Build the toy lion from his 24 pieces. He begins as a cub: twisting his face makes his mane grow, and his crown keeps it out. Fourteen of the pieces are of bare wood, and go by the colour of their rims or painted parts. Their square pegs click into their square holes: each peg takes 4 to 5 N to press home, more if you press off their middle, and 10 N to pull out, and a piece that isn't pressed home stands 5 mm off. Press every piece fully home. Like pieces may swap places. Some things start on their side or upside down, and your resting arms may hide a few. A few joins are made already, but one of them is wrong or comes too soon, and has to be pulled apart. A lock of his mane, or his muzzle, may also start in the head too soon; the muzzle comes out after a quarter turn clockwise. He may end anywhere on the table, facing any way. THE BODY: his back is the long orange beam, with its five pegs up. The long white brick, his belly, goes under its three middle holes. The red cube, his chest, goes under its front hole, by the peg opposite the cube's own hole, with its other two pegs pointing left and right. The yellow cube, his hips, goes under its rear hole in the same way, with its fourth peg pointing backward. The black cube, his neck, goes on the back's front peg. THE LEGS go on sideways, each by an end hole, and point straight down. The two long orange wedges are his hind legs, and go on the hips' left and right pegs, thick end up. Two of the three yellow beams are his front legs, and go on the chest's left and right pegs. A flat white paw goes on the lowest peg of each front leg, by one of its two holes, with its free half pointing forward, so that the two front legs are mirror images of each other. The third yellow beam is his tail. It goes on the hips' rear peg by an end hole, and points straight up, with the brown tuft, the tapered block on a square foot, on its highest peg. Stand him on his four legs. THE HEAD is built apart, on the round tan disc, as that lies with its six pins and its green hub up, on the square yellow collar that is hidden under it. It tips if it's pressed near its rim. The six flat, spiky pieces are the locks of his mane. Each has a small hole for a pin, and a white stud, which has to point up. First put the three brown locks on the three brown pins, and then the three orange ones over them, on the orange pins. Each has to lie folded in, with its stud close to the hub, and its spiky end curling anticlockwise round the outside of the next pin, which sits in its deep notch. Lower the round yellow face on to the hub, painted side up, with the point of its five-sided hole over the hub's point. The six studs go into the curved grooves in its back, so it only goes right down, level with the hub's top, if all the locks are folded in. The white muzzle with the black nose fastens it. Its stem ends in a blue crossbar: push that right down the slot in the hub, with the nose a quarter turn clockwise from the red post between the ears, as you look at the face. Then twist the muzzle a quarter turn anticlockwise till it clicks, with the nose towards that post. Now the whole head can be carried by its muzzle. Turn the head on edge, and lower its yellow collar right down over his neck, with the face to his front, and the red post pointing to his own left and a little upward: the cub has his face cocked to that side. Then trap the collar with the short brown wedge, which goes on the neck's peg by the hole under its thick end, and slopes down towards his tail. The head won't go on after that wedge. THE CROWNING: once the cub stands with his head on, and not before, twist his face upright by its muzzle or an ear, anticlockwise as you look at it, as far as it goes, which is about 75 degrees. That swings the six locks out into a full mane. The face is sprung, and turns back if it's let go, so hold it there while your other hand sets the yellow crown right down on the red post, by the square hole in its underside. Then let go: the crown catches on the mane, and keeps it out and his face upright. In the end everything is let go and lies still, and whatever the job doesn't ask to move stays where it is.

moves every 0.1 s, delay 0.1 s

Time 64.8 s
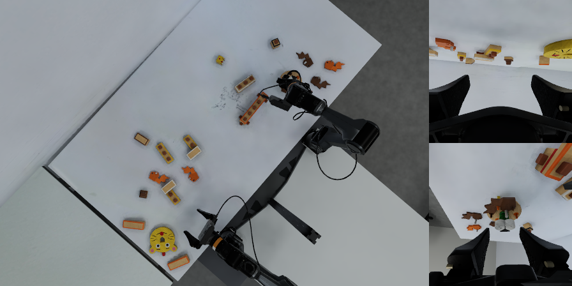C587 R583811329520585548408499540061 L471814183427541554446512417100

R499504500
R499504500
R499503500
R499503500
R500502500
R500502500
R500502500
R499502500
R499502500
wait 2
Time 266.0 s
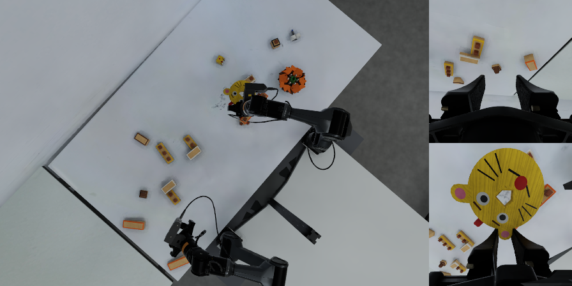C587 R524807301485599502599515495025 L456797180451580534449506414050

R530498534500524498490
R531498533500523498490
R533498531500523498490
R534498530500523497490
R535498528500524497490
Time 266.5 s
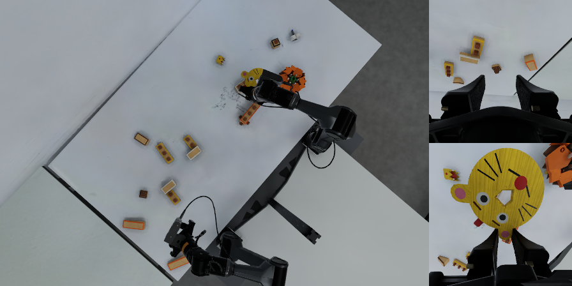C587 R536808315488599504592512463025 L456797180451580534449506414050

R535497527500524497490
R537497525500524498490
R537497523500524498490
R538498520500523497490
R536498517500522497490
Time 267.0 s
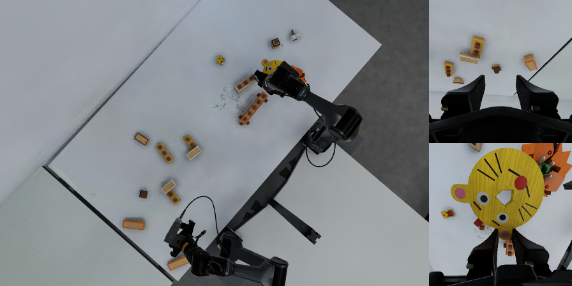C587 R550808326492600506575510435025 L456797180451580534449506414050

R527498512500516497490
R524500507500514497490
R522501504499512497490
R521502503499512497490
R517501502499509498490
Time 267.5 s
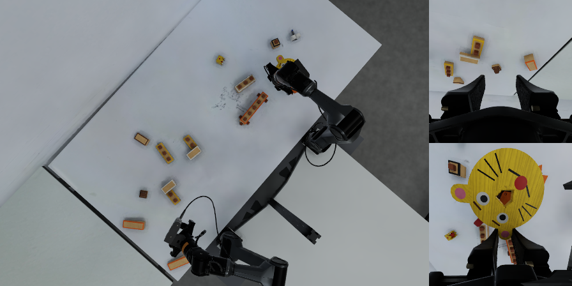C587 R560809331496600505560507420025 L456797180451580534449506414050

R513502500499507498490
R510502498498505497490
R509503496498505497490
R509504495497505497490
R509505495497505497490
